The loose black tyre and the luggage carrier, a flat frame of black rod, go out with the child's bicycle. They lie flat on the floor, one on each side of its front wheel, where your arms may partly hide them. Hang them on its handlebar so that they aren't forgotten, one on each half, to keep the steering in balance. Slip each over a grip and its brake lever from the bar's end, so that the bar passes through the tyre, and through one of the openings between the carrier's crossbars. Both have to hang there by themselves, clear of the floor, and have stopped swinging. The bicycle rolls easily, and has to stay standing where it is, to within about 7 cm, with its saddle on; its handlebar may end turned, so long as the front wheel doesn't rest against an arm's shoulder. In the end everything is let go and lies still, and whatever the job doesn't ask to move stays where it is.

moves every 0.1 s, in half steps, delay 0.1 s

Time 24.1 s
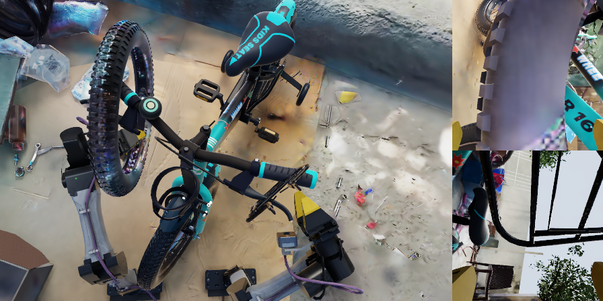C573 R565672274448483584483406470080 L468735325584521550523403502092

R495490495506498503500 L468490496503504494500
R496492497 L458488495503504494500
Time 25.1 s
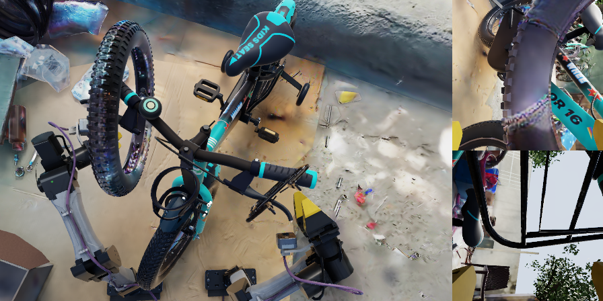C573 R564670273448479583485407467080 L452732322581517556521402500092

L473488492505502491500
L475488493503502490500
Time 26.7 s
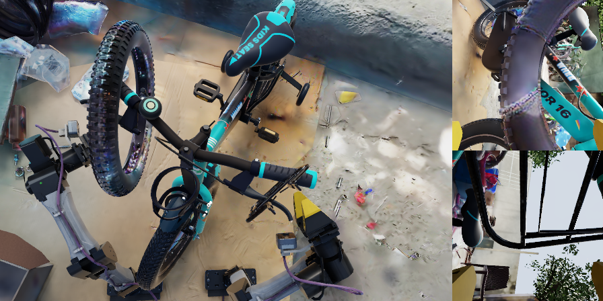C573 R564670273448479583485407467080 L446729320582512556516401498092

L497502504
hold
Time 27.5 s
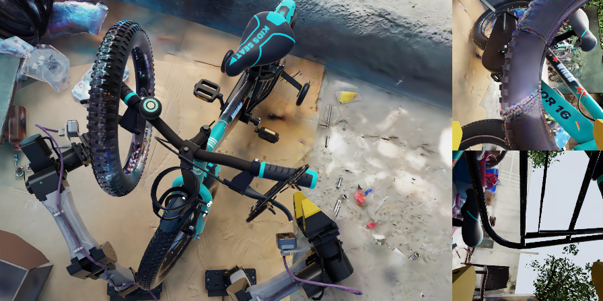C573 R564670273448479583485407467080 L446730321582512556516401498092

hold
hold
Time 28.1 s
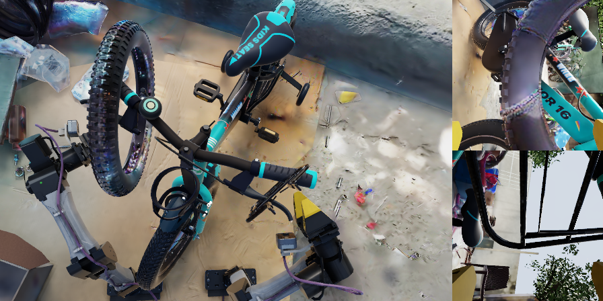C573 R564670273448479583485407467080 L446730321582512556516401498092

hold
hold
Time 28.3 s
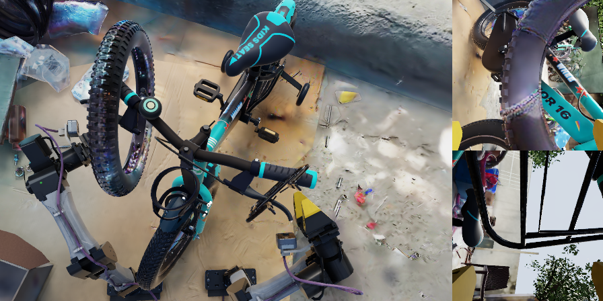C573 R564670273448480583485407467080 L446730321582512556516401498092

hold
hold
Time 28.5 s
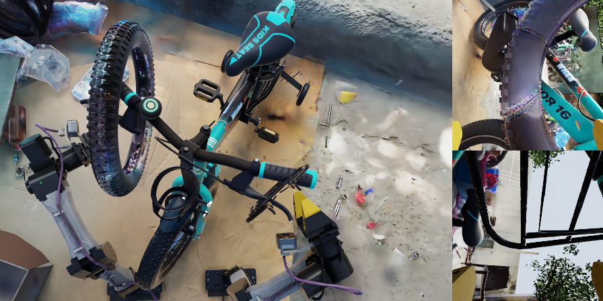C573 R564670273448480583485407467080 L446730321582512556516401498092

done
